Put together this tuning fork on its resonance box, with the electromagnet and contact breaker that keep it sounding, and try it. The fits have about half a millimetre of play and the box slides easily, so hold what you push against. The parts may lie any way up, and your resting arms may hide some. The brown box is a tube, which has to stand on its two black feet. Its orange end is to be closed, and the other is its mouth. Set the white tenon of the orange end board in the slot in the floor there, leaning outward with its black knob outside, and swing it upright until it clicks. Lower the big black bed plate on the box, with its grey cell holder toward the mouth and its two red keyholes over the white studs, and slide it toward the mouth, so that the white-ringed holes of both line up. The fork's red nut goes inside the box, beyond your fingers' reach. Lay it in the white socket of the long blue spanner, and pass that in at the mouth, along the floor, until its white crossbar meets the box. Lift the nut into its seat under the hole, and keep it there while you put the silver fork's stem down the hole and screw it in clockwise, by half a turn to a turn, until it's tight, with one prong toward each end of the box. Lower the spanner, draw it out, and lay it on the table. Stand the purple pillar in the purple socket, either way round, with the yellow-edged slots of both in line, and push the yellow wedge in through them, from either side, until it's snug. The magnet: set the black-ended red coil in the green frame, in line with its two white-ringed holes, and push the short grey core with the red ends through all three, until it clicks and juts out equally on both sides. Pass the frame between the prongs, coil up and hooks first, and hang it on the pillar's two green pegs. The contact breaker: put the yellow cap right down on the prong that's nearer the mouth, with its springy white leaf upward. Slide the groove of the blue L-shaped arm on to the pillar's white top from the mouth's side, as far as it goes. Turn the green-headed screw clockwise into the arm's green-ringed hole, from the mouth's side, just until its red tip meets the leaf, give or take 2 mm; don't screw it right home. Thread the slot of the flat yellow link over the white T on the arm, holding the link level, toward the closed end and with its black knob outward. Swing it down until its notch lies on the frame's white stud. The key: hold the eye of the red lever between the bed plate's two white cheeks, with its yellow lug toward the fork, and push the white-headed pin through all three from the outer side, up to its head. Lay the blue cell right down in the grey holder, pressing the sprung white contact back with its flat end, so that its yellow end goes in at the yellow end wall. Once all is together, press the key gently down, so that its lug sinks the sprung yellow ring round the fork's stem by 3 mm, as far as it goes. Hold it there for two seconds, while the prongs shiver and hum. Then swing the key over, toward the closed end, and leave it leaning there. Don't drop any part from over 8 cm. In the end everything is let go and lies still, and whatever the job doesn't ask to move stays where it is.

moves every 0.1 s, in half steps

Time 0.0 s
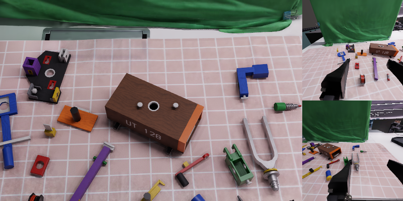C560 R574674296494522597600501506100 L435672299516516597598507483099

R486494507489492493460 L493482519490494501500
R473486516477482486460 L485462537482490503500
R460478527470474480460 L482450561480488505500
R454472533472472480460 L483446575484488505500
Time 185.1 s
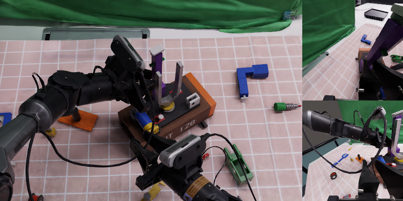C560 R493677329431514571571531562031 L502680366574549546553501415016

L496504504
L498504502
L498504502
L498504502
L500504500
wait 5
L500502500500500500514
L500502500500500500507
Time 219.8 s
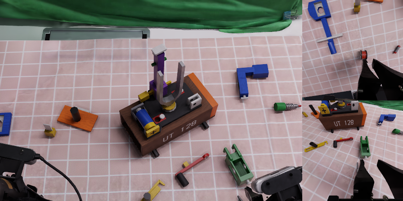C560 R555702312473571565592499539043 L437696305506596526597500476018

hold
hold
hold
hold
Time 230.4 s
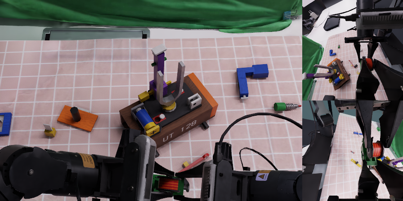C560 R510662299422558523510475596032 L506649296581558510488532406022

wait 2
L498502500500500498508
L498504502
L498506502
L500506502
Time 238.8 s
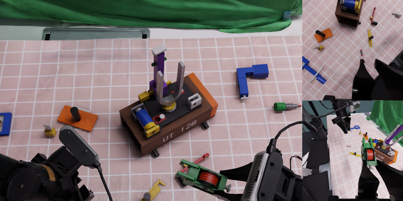C560 R528664301427559533536493593032 L468681304531592522566496425031

L507572489487480515500
L507578485485480517500
L503554490491486513500
L501546490495490510500
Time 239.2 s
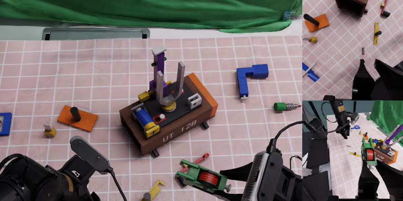C560 R528664301427559533536493593032 L469691302521596518574497433031

L503542488495492508500
L501544486495492508500
L501538488495492508500
L499532490496494506500
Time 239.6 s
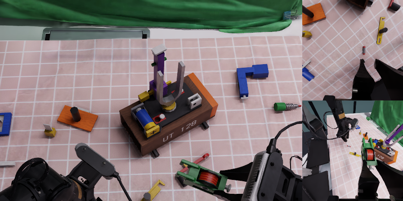C560 R528664301427559533536493593032 L469697301516597516577498437031

L499526492498496506500
L499524490498498504500
L499524490498498504500
L499524490496498504500
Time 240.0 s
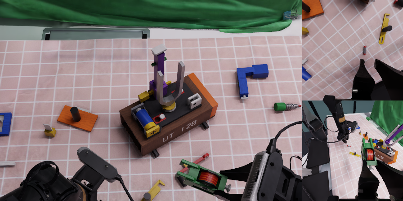C560 R528664301427559533536493593032 L469700300513598516579499439031

L499522492496498506500
L499516492
L498510494
L498506496
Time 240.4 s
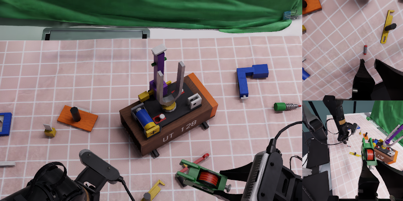C560 R528664301427559533536493593032 L469702300511598515580500440031

L498506496
L498506496
L498506496
L498504496
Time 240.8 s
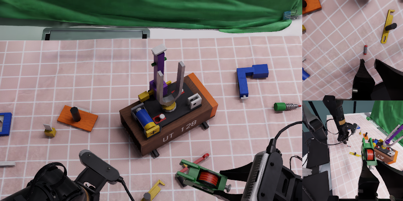C560 R528664301427559533536493593032 L469702300511598515580500440031

L500502496
hold
hold
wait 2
L502512502500500498506
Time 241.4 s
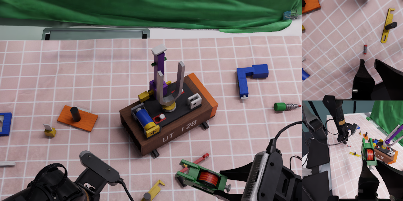C560 R528664301427559533536493593032 L469703299510598514579501439032

L502524504502500498506
L504534504
L504536506
L504524506
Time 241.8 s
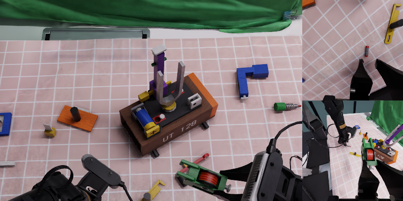C560 R528664301427559533536493593032 L470708300511598515579500439036

L504518506
L502518506
L502514504
L500514504
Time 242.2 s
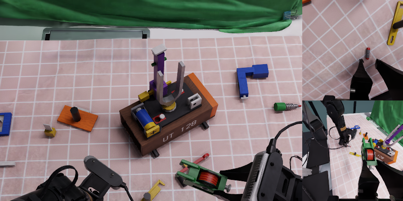C560 R528664301427560533536493593032 L470711300511598515579500439036

L500514504
L500514504
L500514504
L500516506
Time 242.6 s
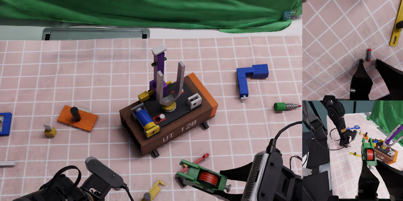C560 R528664301427560533536493593032 L470713300511598515579500438036

L498516506
L498510504
L498504502
hold
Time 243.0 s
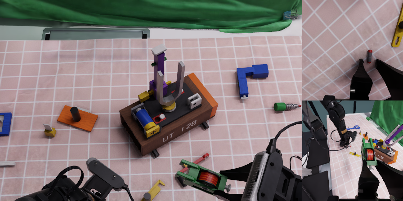C560 R528664301427560533536493593032 L471714301511598515579500438036

hold
L498500502500496500465
L498500502500496500465
L498500502500498500480
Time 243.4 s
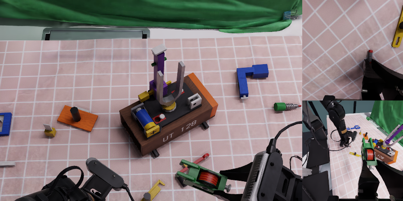C560 R528664301427560533536493593032 L471714301511598515579500439009

L500500500500498500492
L500500500500500500492
L500500500500500500492
hold
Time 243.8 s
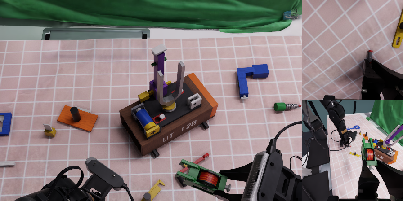C560 R528664301427560533536493593032 L470714301511598515580500439009

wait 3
R524502520500512500490 L500488500
R547504539500524500490 L500474500
R564504547500532498490 L508454497498498496492
R570504549500534498490 L518436495497494492492
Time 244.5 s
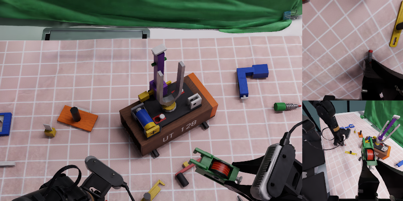C560 R535665306431560541547493588032 L471711301512598515580500440009

R549502533500522500490 L541432487493492480492
R527500518500512500490 L559434478488488473492
R511500507 L555450478488492475492
R504500504 L563450477488492471492
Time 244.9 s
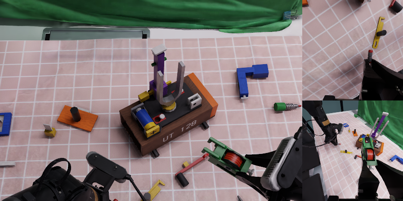C560 R540665309435560546553493584032 L477703298522597511583488446009

R504500504 L570448475488492467492
R504500504 L561454478490494473492
R502500504 L565448477490492471492
L569442477488492467492
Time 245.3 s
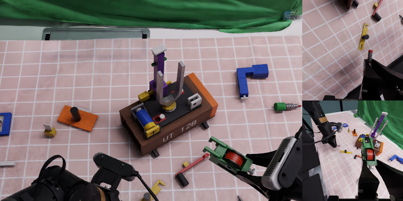C560 R540665309435560546554493584032 L487698295535593507583472452009

L559448482490494471492
L563442481488494471492
L567436479488494469492
L559440482490496471492
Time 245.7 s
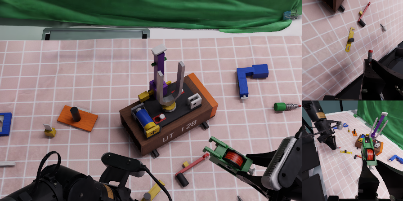C560 R540665309435560546554493584032 L496691293549587503580457458009

L559434482490496469492
L563426481488496467492
L557430482490498471492
L557424482488498469492
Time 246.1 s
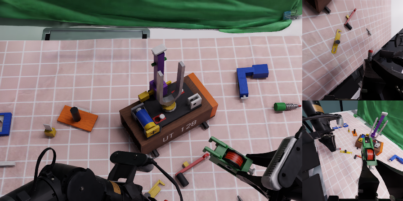C560 R540665309435560546554493584032 L504683292561579500574443465009

L555424480488500469492
L551424480490500469492
L537440483494502476492
L531446486495504480492
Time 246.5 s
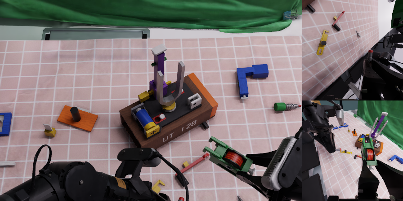C560 R540665309435560546554493584032 L511676291570571498567432470009

L527448486497504482492
L527448486497504482492
L523452486497504482492
L521456486497504484492
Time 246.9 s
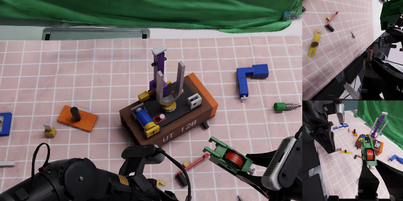C560 R540665309435560546554493584032 L514672290575566497563428472009

L519458487497504486492
L517458489497504486492
L517460489499504488492
L517460487499504488492
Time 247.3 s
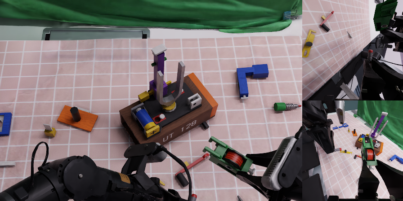C560 R540665309435560546554493584032 L515669290577563496560425474009

L513466489499504490492
L511470489499504490492
L509474489499504492492
L507476489499504492492
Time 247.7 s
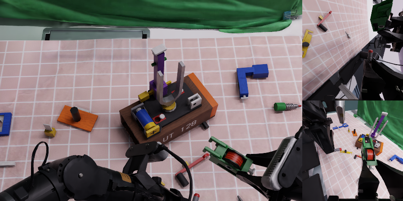C560 R540665309435560546554493584032 L516668290579562496559423474009

L505476490502504494492
L505478490502504494492
L505480492502504496492
L504486494
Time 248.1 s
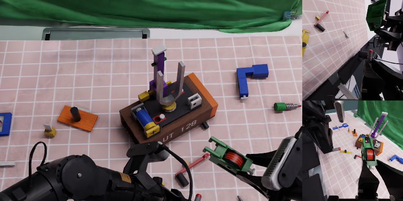C560 R540665309435560546554493584032 L517665289580560495557422473009

L502492496
hold
hold
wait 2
L511500515500506500492
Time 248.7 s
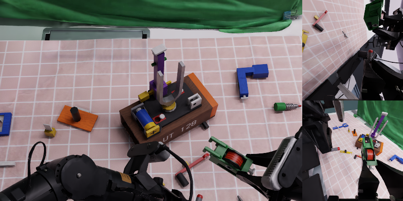C560 R540665309435560546554493584032 L517664288580560494556422472009

L524500526500514500492
L533504538500520500492
L533510542498522500492
L520512529498516500492
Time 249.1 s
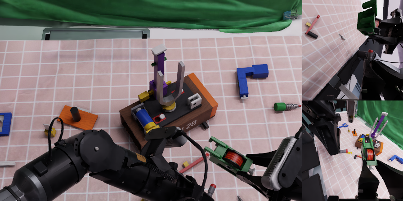C560 R540665309435560546554493584032 L523664293580559486552422466009

L518510525498514500492
L518508523498512500492
L518508525498512500492
L512510521498510502492
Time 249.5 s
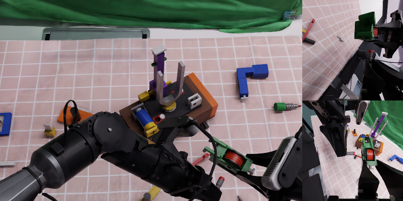C560 R540665309435560546554493584032 L526664297579558480549421463009

L507510520498506502492
L505508520
L503510518
L503510518
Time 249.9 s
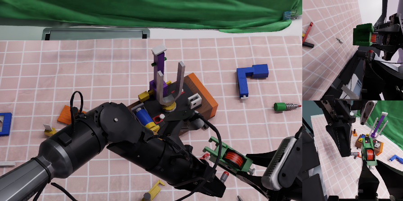C560 R540665309435560546554493584032 L528663299579558478548421462009

L505512520
L503512518
L501512514
L497512508
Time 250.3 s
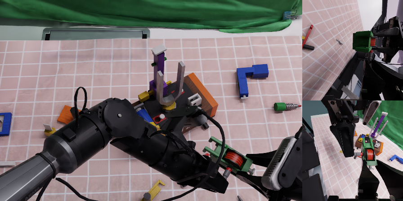C560 R540665309435560546554493584032 L529663300579558478548421462009

L496512506
L496514506
L496514506
L496510506
L496508504
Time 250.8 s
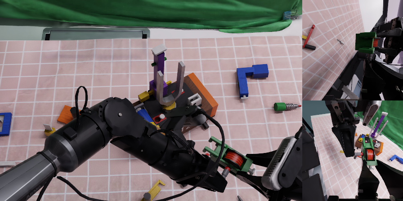C560 R540665309435560546554493584032 L528664301578559478549421462009

L498504502
hold
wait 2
L502500498500500500507
L506500498502502500500
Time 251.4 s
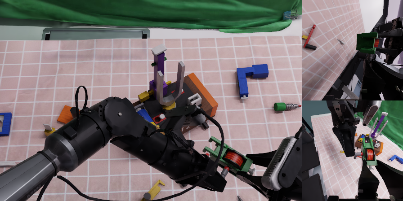C560 R540665309435560546554493584032 L528665301578559478549421463010

L506500500
L504500504
L505498508
L505496508
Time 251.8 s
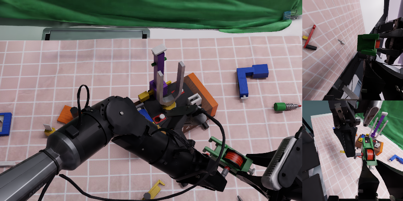C560 R540665309435560546554493584032 L529665302577559478549421462010

L507496510
L505496510
L504496506
L502498504
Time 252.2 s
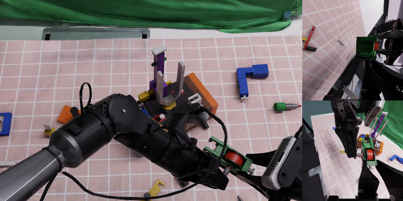C560 R540665309435560546554493584032 L529665302577559477549421462010

L502498504
L502498504
L502498504
L500498504
hold
L502498506
L505498510
L507498512
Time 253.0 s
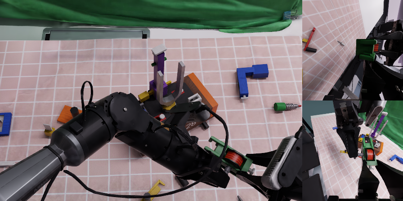C560 R540665309435560546554493584032 L530665303577559478549422461010

L505498512
L505498510
L502498506
L500498506
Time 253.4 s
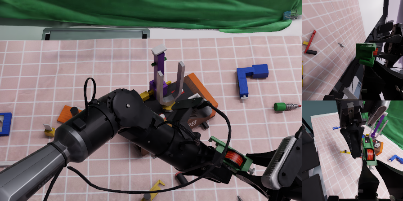C560 R540665309435560546554493584032 L531665305578559478549422461010

L500498504
hold
hold
hold
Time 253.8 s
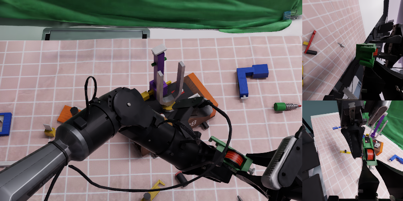C560 R540665309435560546554493584032 L531665305577559478549422461010

hold
L500498502500498500514
L500498502500498500510
hold
